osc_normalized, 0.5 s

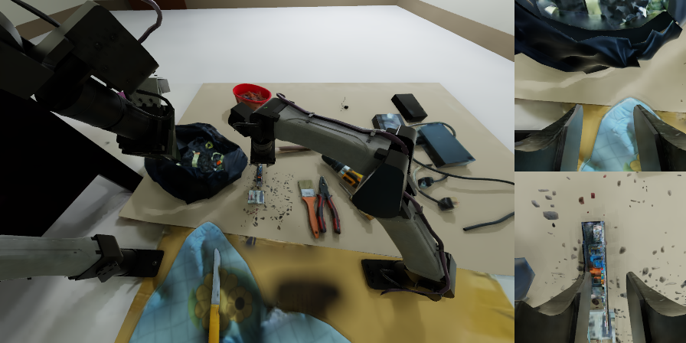R 333 -2 62, 40 -2 -92, -2 -100 1, 29. L 228 229 242, 46 1 -89, -1 -100 -1, 42. Camera 15 -2 510, 53 4 -85, 4 -100 -2

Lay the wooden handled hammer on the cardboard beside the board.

[0.090, -0.320, 0.373, 0.139, 0.013, -0.301, -0.29, 0.000, 0.000, 0.000, 0.000, 0.000, 0.000, 0.03]
